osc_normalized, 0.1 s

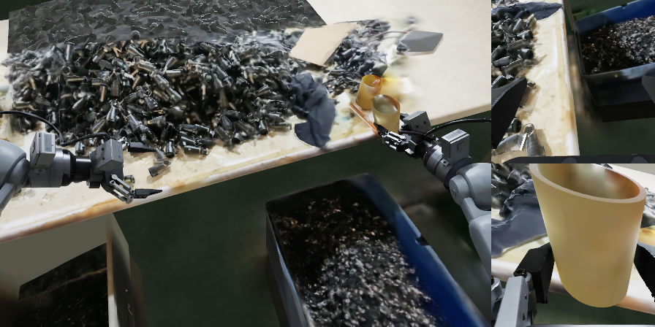R 616 -583 99, 96 3 -27, 9 -97 22, 62. L 599 10 144, 5 -88 -47, -97 7 -23, 98. Camera 102 -29 768, 58 -19 -79, -31 -95 0

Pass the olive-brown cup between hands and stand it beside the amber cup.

[0.015, -0.061, -0.008, -0.001, -0.004, -0.041, 0.57, 0.000, 0.000, 0.000, 0.000, 0.000, 0.000, -1.00]
